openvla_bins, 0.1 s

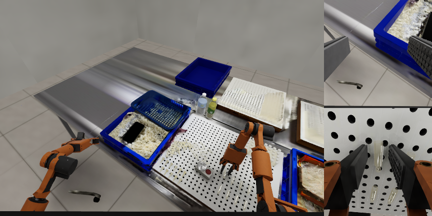R 352 349 852, -7 81 58, 90 30 -31, 29. L -386 164 844, -1 -3 100, 100 -2 1, 73. Base. Camera 858, 0 -73 -69

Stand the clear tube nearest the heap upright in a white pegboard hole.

128 129 129 128 128 128 104 128 128 128 128 128 128 255 128 128 128
